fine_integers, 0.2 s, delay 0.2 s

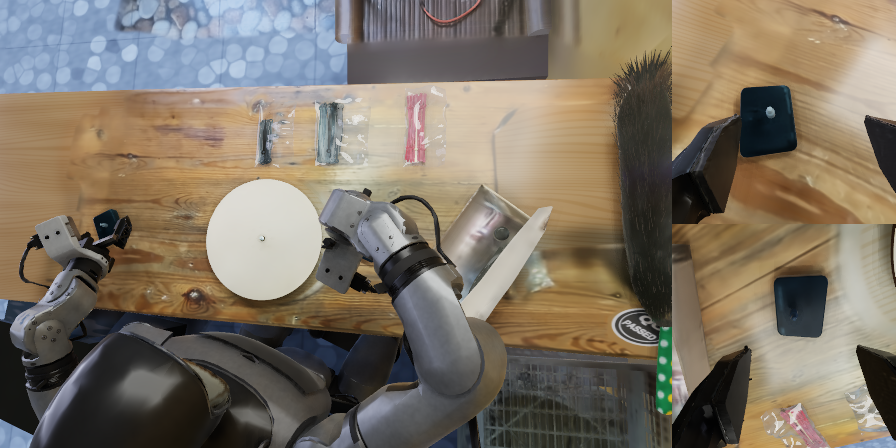R 256 -54 72, 0 -1 -100, 8 100 -1, 69. L 90 387 51, 56 50 -66, 68 -73 1, 79. Camera 221 -146 708, 5 22 -97, 39 -90 -19
25620,-5444,7229,1267,31351,-129,6907,8994,38679,5139,-24436,-9637,-11083,7883

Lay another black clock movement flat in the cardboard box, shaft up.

25167,-4958,6647,1075,31480,-81,7001,8124,39481,5581,-24005,-9991,-11146,7940
